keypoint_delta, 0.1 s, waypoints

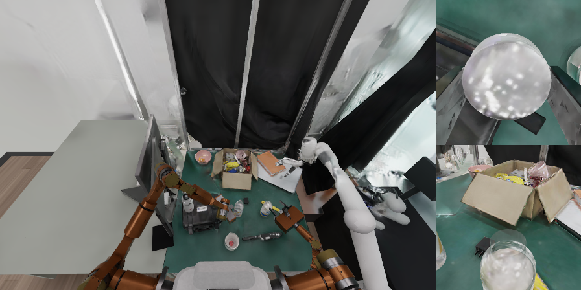R 382 1101 476, -52 20 83, 85 0 53, 84. L 54 1113 434, 5 98 18, 52 12 -84, 39. Camera 1329, 0 74 68, 100 0 0

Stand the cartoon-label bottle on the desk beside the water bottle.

R500500500500500500500500500 L519549444485500490536503485
